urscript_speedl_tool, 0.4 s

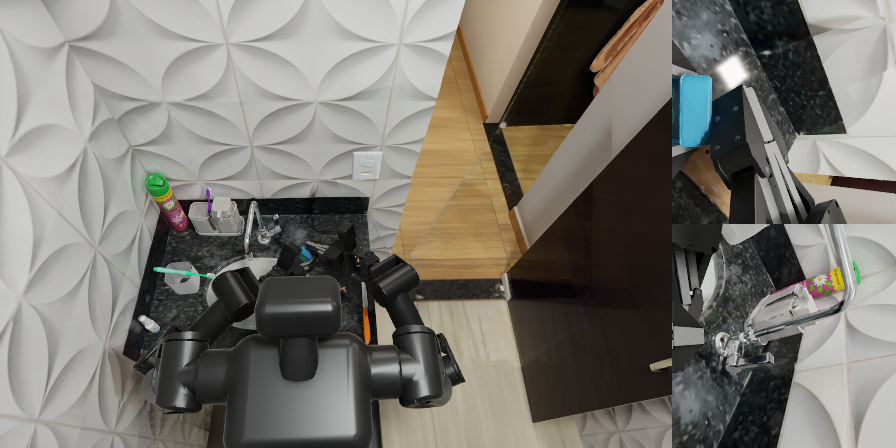R -55 1092 576, -81 32 49, 56 23 80, 0. L -73 1141 565, 46 50 73, 80 10 -58, 45. Camera 1223, 2 86 52, 100 -2 0

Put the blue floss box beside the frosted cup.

speedl(in_tool([-0.003, -0.022, 0.001, 0.00, 0.00, 0.00]), a=5) # right
rq_move(255) # right
speedl(in_tool([-0.002, 0.000, 0.000, 0.00, 0.00, 0.00]), a=5) # left
rq_move(164) # left
